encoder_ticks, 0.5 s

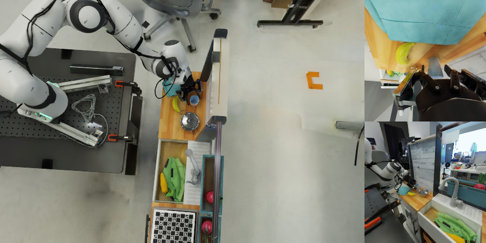R joints 59 81 -40 -93 3 162 99, 640 139 37, 37 -51 -78, 81 59 0, 68. Camera 620 -272 1318, -2 22 -98, 99 10 0
2722,2965,1592,988,2080,3887,3179,68

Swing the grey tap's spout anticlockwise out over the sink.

2767,2816,1570,834,2072,3928,3115,48
